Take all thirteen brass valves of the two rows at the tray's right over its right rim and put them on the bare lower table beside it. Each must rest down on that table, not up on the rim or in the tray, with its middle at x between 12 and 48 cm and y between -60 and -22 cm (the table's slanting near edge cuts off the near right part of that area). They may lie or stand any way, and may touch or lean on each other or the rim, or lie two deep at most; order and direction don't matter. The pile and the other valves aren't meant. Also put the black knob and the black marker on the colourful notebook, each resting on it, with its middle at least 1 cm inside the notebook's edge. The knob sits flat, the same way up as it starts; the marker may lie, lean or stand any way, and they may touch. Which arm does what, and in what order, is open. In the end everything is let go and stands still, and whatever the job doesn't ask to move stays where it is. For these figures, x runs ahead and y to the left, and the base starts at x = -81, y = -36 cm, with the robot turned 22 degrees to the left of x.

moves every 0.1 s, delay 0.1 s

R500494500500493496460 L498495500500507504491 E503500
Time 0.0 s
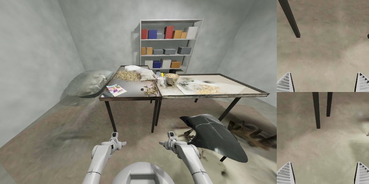C533 R567712350500587550600500499119e555608231 L450713351503586551600497500119e437607233 E500533

R500488500499486492460 L496489500500514508491
R499479500498477487460 L488481498499522514500
R502473500497471483460 L484475497498528517500
R506463503497466480460 L479467499498533520500
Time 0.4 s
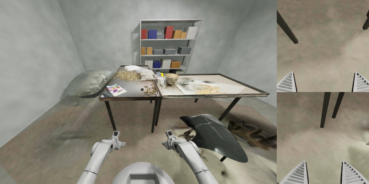C533 R565705349500588547595485529041e568607232 L450706350505587548595511471110e424603237 E500533

R508456505497463479484 L475460503498537522500
R511453507497465480500 L471457505497535521500
R513452509497468481500 L469455507498532519500
R513451510497471484500 L471453509498528516500
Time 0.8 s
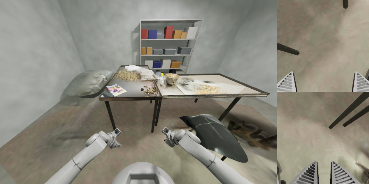C533 R563689348499591541562469572024e595600242 L445691349505591541563529428110e401588250 E500533

R513448513497474486500 L473453508497526515500
R512448514497477488500 L473452509497523513500
R510446516497479490500 L475451510497521511500
R509446517497482492500 L478452510497519509500
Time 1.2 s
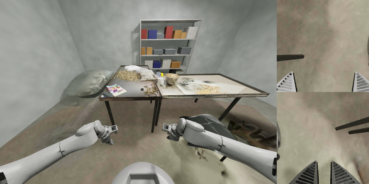C533 R565672348501595532528469591024e614584260 L438675348503594533530531410110e387567262 E500533

R506446517497484494500 L479453509497517507500
R504446515497487495500e513465527 L479454508496514506500e489460503
R503448513497488496500e510468524 L481456504495512505500e492465502
R501452508495490497500 L483457503495510503500
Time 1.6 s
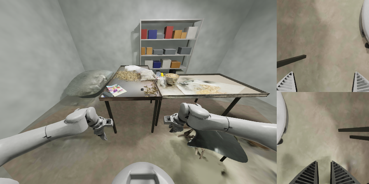C533 R566653351501597525507475597024e621569272 L431657350501597526508526404110e382550266 E500533

R501451508495491498500 L484457503494509503500
R501451510495493499500 L483457503493507502500
R502454506494495499500e505455526 L484456504494505502500
R502450509495497499500 L483455504494503501500
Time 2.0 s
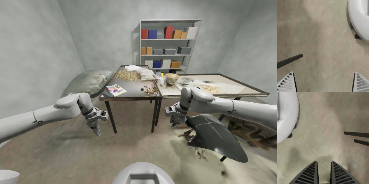C533 R565638348501599512496488599024e623556281 L424641349501599515498515401110e380538267 E500533

R502442518498498499500 L485456503494503501500
R501443517497498500500 L480443514496502501500
R500443516496498500500 L479433518497501500500e504426513
R500449515497499500500 L479429517496500500500e507420512
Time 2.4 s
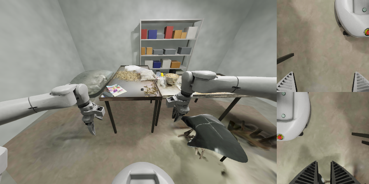C533 R566620350501600502494498600024e623536289 L421635346500600505494505400110e381527272 E500533

R500455515499499500500 L477424515495500500500e512413510
R500469509 L476425513496499500500e513416506
R500477507499500500500 L473427512497499501500e514419502
R500489502e496483503 L471434512499498502500e512431496
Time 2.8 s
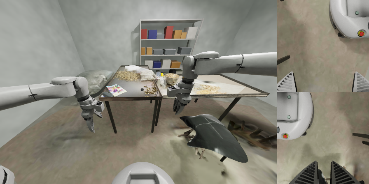C533 R566607353501600499494501600024e622523292 L422628347502600498492498400110e382515276 E500533

R500495503 L471443512501497503500e509444492
L476454513503497502500e506459490
L486465516505498501500e503476491
L497479515505500500500
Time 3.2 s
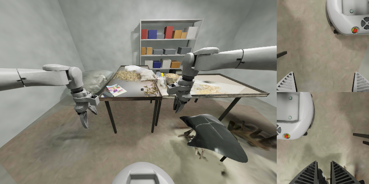C533 R566606354501600499494501600024e621520293 L414615349500600498495498400110e384503275 E500533

L501495504
hold
hold
B505500501
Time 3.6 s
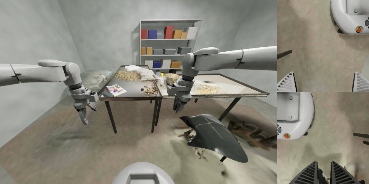C533 R566606354501600499494501600024e621520294 L415614350500600499495499400110e384502275 E500533

B510500501
B515500501
B519499501
B521499501
B522499501
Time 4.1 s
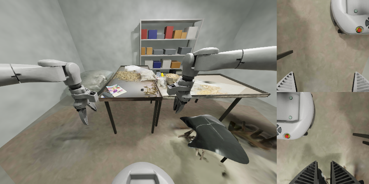C533 R566606355501600499494501600024e621520294 L415614351500600499494499400110e384502275 E500533

B522499501
B522499501
B522499501
B522499501
